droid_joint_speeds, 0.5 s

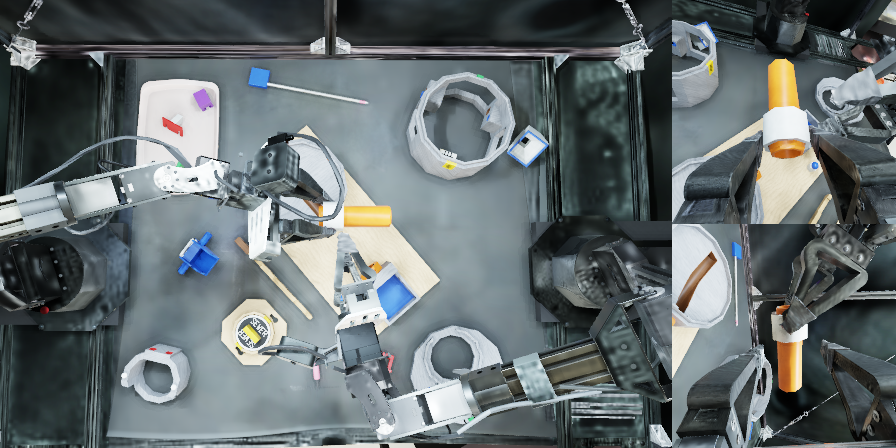R joints 22 19 2 -72 90 27, 33 -15 247, 92 26 -28, 29 0 96, 50. L joints 22 -7 30 -73 27 67, 79 7 234, -15 -87 -47, -95 0 30, 37. Camera 7 6 846, 10 -2 -99, 0 -100 2

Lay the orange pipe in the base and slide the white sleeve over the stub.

[-0.10, 0.01, 0.04, -0.04, -0.11, 0.02, 0.18, 0.00, 0.00, 0.00, 0.00, 0.00, 0.00, 1.00]
